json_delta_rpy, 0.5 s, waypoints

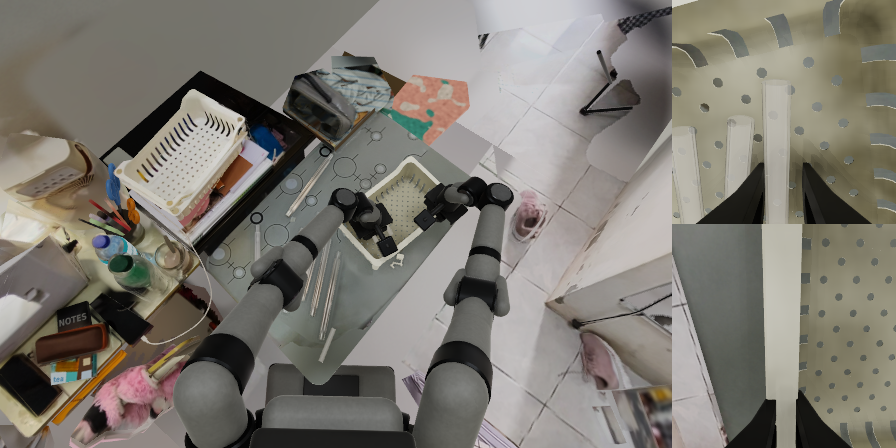R 532 -268 56, -6 17 -98, 74 67 7, 9. L 495 -101 15, -6 -12 -99, -47 88 -8, 20. Camera 47 6 1154, 39 -1 -92, 2 -100 2

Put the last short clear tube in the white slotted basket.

{"right": {"position": {"x": 0.3, "y": -0.6, "z": 0.3}, "rotation": {"roll": 0.0, "pitch": 0.2, "yaw": 0.1}, "grip": 0.06}, "left": {"position": {"x": -30.7, "y": 12.4, "z": 102.8}, "rotation": {"roll": 1.2, "pitch": -2.3, "yaw": -4.8}, "grip": 0.24}}
